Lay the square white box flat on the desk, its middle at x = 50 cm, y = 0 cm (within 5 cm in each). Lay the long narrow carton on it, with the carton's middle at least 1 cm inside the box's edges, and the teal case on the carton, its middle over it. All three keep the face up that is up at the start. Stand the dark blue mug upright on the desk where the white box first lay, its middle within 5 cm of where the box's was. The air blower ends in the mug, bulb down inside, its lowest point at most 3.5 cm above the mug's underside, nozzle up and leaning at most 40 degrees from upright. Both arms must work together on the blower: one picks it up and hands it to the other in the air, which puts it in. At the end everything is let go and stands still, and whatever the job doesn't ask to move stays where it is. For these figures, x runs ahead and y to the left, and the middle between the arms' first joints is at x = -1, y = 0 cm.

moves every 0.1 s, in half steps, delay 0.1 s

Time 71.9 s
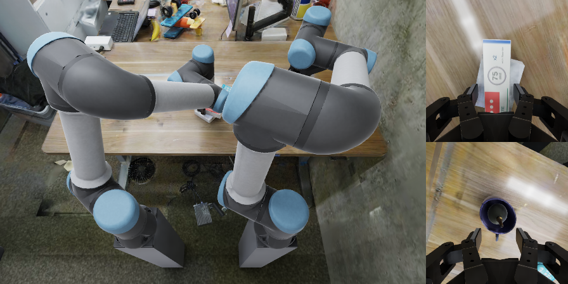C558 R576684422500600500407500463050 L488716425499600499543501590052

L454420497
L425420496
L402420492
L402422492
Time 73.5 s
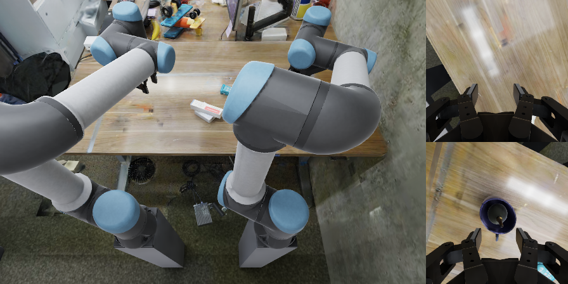C558 R576684422500600500407500463050 L436675420499600499543501590052

L501492502
L501492502
L501492502
L501492502
L501492502
L500494500
L500496500
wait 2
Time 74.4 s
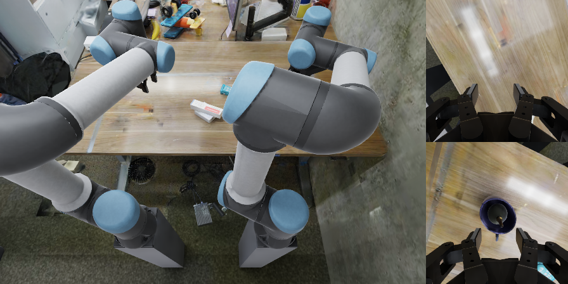C558 R576684422500600500407500463050 L436675420500600500543500590052

hold
R483510522500490500500
R433534575500466500500
R357572638500434500500
R283610674500412500500
R341582615500438500500
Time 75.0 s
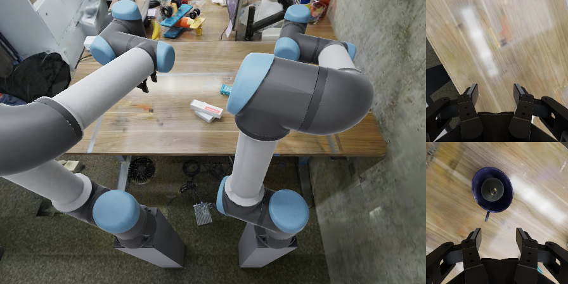C558 R554695443500600500425500434050 L436675420500600500543500590052

R324592595500440500500
R317596573500442500500
R308602569500442500500
R409550527500474500500
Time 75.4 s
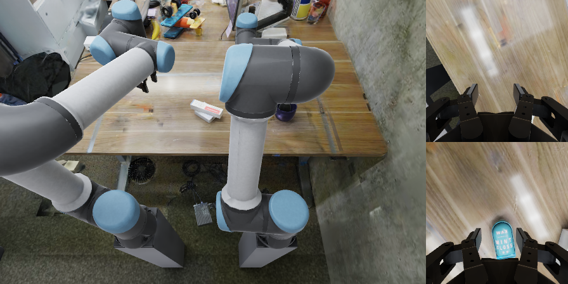C558 R520712458500600500455500411050 L436674420500600500543500590052

R478514506500494500500
R499502503
hold
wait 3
R501512502500498500518
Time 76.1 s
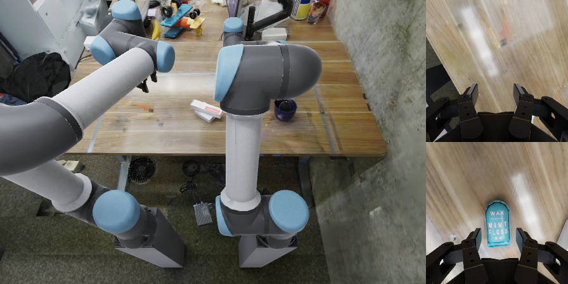C558 R518714459500600500457500410050 L436674420500600500543500590052

R501520502500496500518
R500526500500494500518
R502524499500494500507
R502524499
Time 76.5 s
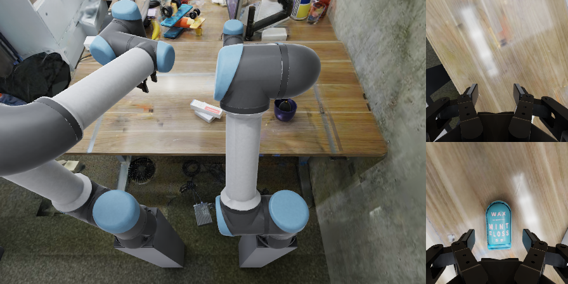C558 R518717459500600500460500408068 L436674420500600500543500590052

R502522499498496501500
R501520497
R501518497
R503516498
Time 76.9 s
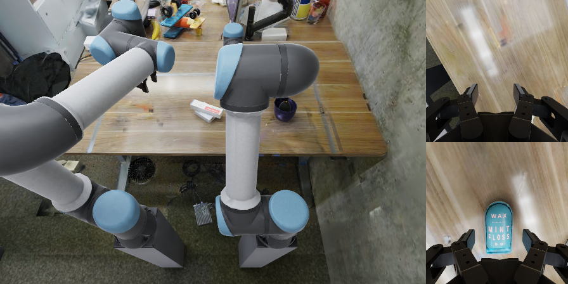C558 R517720459500600500462500408068 L436674420500600500543500590052

R503516498
R503516498
R502516499
R502514496
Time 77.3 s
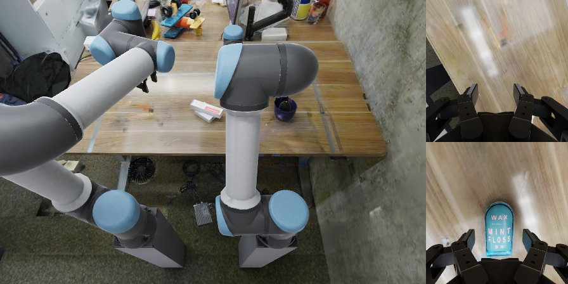C558 R517722459500600500462500408068 L436674420500600500543500590052

R502512496
R502512496
R502512499
R503510498
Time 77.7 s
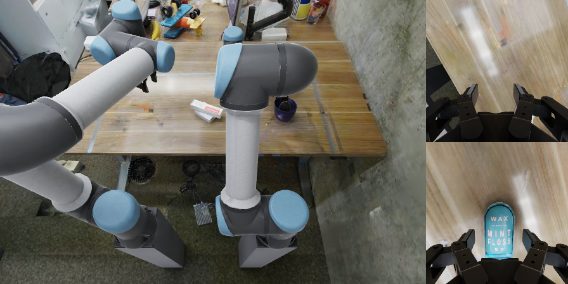C558 R517724459500600500462500408068 L436674420500600500543500590052

R502510496
R502510496
R502510499
R502510499
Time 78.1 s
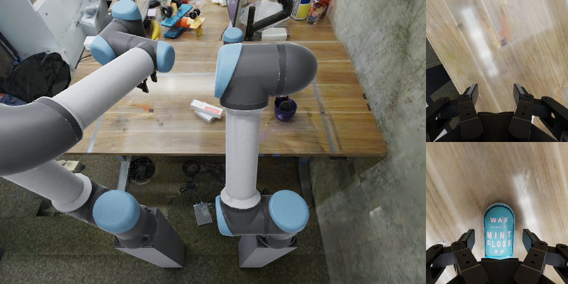C558 R517725459500600500462500408068 L436674420500600500543500590052

R502510499
R502508499
R502508499
R502510496
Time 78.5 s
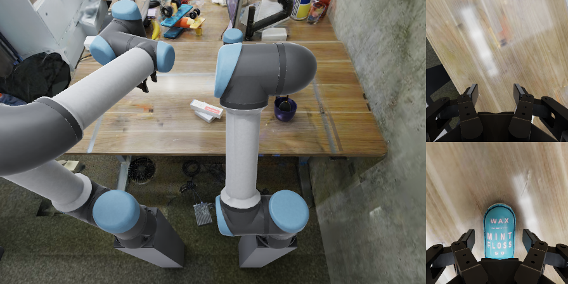C558 R517725459500600500462500408068 L436674420500600500543500590052

R502510496
R502508496
R502506499
R502504499
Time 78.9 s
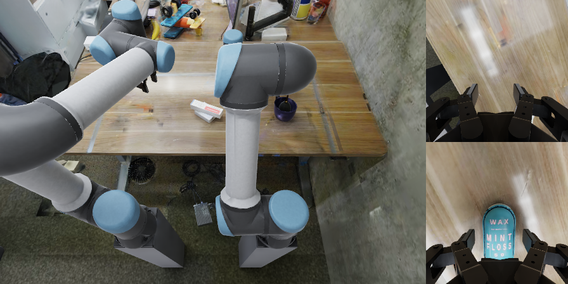C558 R517726459500600500462500408068 L436674420500600500543500590052

hold
hold
hold
R502500499500500500464
R502498499500500500464
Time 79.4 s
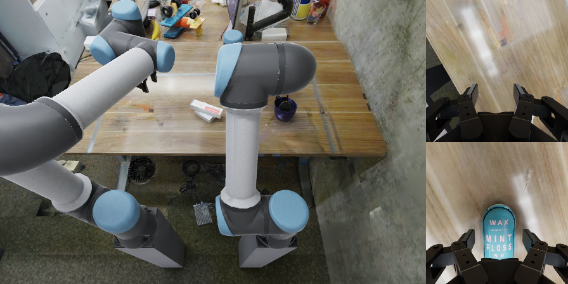C558 R518727459500600500462500408068 L436674420500600500543500590052

R502496499500500500464
R502492499500500500478
R501490502500500500489
R501490502502500499489
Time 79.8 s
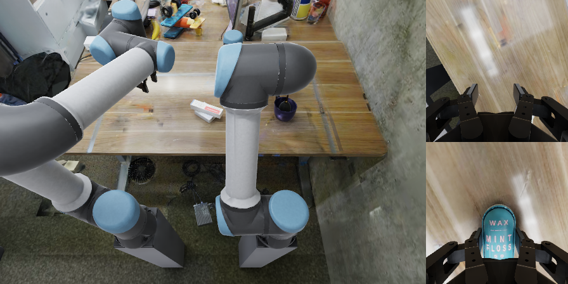C558 R517726459500600499462499408043 L436674420500600500543500590052

R494462494502500499489
R486436485
R466410462
R450404448502502499490
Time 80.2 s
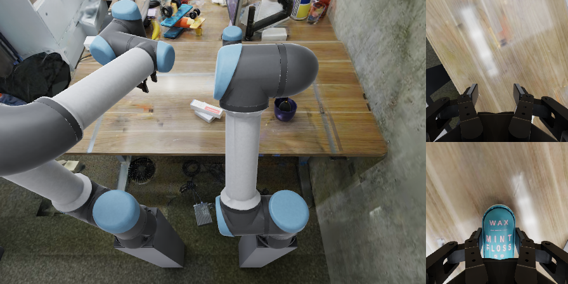C558 R515718456500600499462499408043 L436674420500600500543500590052

R449412447
R457426456500504500490
R477460474
R488480488
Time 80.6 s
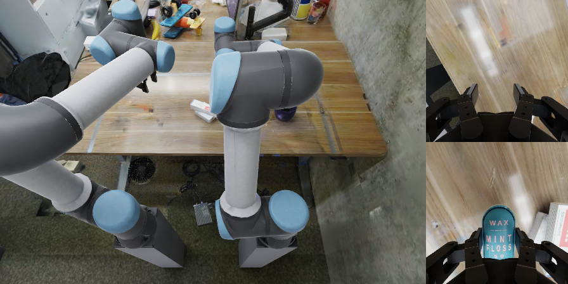C558 R508705448500600499460499408043 L436674420500600500543500590052

R499496498
R497494499
R497496499
R498494501
R500494500
R500494500
R498494501
R498494501
R498494501
R500496500
R500496500
R500496500
R498496501
R500496500
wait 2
R456504459
R383520377502504499490
R359526340502506499490
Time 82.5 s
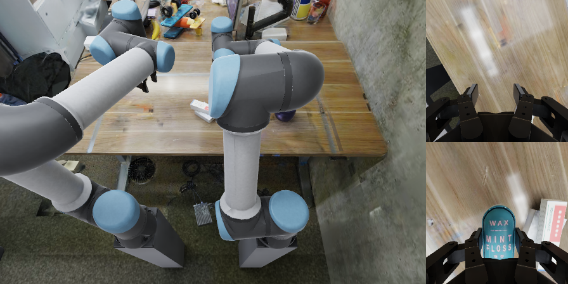C558 R500706439500600499459499409043 L436674420500600500543500590052

R410516393
R474502469
hold
hold
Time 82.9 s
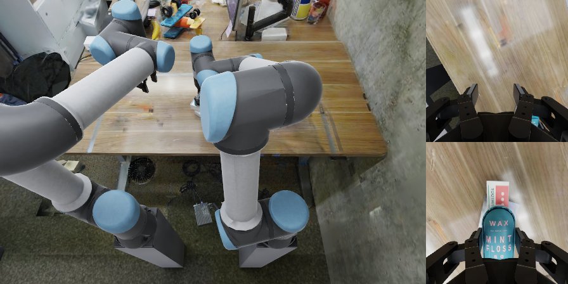C558 R488708426500600500457500409043 L436674420500600500543500590052

hold
R500502500
R502504499
R503506501
R503506501
R503508501
R504508500
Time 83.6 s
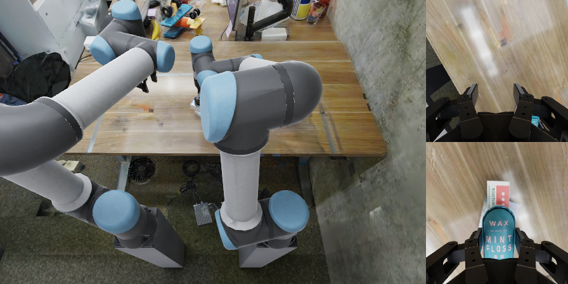C558 R488709426500600500458500409043 L436674420500600500543500590052

R504510500
R504510500
R504510500
R506510499
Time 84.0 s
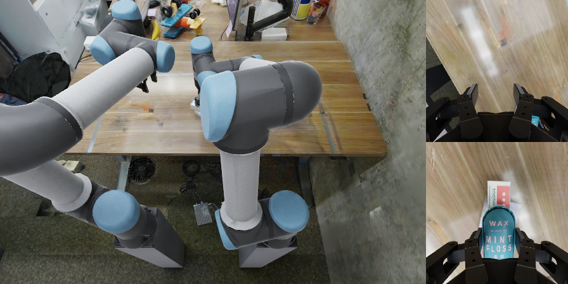C558 R489709426500600501458501409043 L436674420500600500543500590052

R506512499
R503510498
R503508498
R503506498
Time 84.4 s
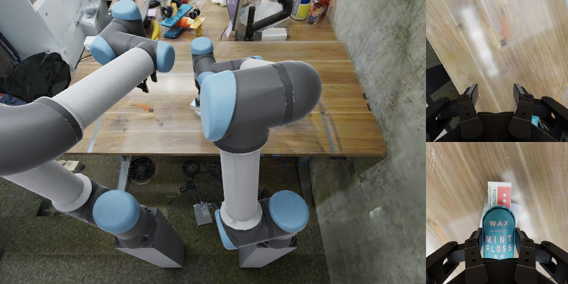C558 R489710426500600501458501409043 L436674420500600500543500590052

R503506498
R502506499
R502504499
hold
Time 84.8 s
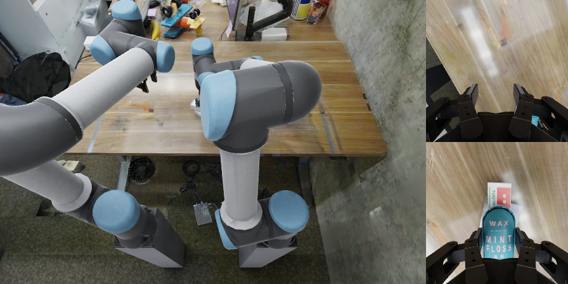C558 R489711426500600500458500409043 L436674420500600500543500590052

hold
hold
R500500500500500500519
R500498500500500500519
R500496500500500500519
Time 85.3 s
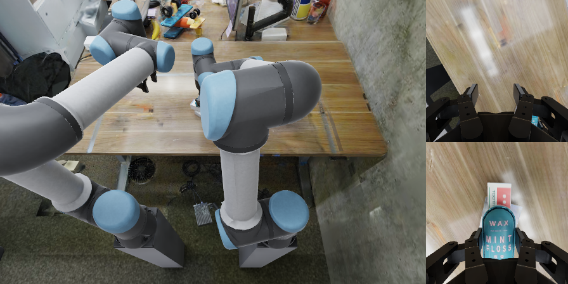C558 R489711426500600500458500409051 L436674420500600500543500590052

R500494500500500500511
R500460500
R499428503
R499408503
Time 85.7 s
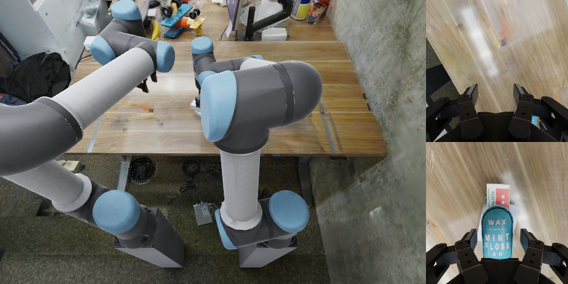C558 R489705426501600499458500409062 L436674420500600500543500590052

R499414503
R499444503
R499472503
R499494503
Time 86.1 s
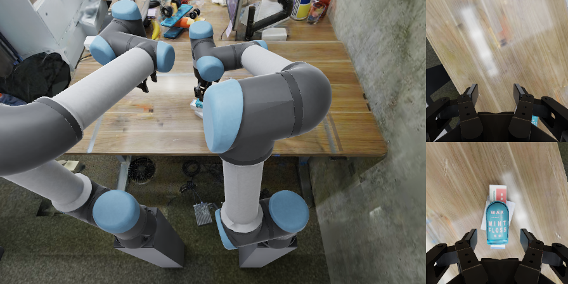C558 R489695426501600500458500409062 L436674420500600500543500590052

R499494503
R499494503
R499494503
R499494503
R501496502
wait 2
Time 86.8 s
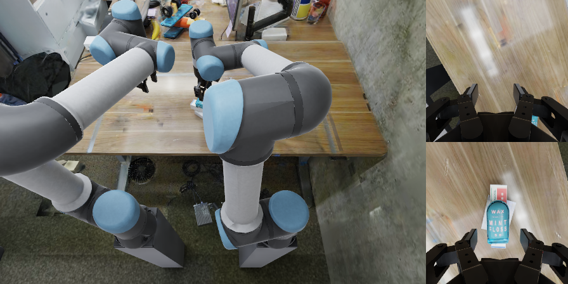C558 R489695426500600500458500409062 L436674420500600500543500590052

hold
hold
hold
hold
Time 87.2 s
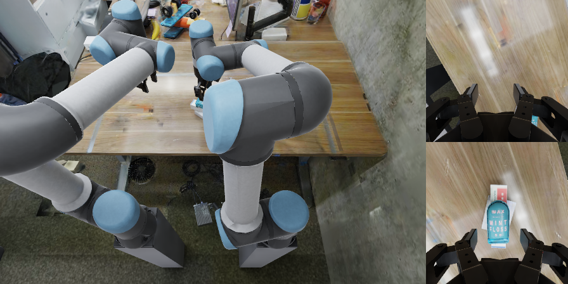C558 R489695426500600500458500409062 L436674420500600500543500590052

hold
hold
hold
hold
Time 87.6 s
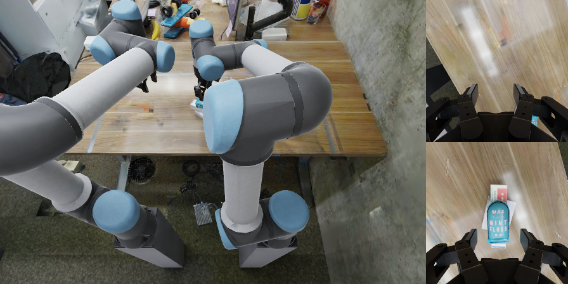C558 R489695426500600500458500409062 L436674420500600500543500590052

hold
hold
hold
hold
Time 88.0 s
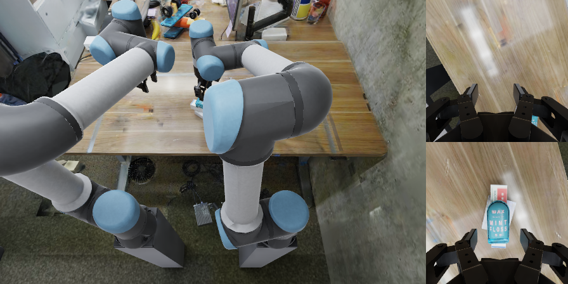C558 R489695426500600500458500409062 L436674420500600500543500590052

done
